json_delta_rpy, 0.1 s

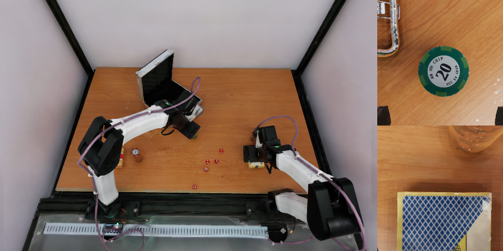R 236 -271 39, 43 3 -90, 5 -100 0, 84. L 322 17 104, 30 -27 -91, -67 -75 0, 66. Camera -175 4 934, 52 1 -85, 1 -100 -1

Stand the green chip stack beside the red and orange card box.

{"right": {"position": {"x": -3.0, "y": -0.4, "z": 6.1}, "rotation": {"roll": 0.1, "pitch": -0.3, "yaw": -0.1}}, "left": {"position": {"x": 1.5, "y": -1.2, "z": -5.8}}}
